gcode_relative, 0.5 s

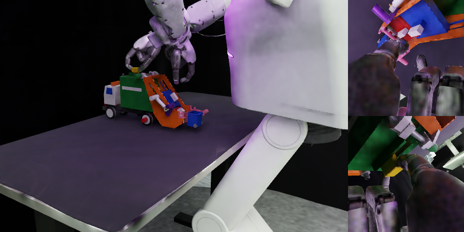R 552 12 195, -1 51 -86, -100 -3 0, 23, tips -38 -79 198, -35 -110 197, -18 -75 99, 1 -78 91, 19 -87 80. L 367 7 167, 34 2 -94, 5 -100 0, 24, tips -43 79 196, -41 111 196, -17 75 101, 3 76 93, 21 82 84. Camera -227 922 338, 54 -80 -26, -83 -56 0

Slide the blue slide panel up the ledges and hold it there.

T1 G91 G1 X0.0 Y0.0 Z0.0 A0.0 B0.0 C0.0 S0.4
T2 G91 G1 X3.4 Y0.0 Z-10.2 A0.1 B-0.4 C-0.4 S26.8
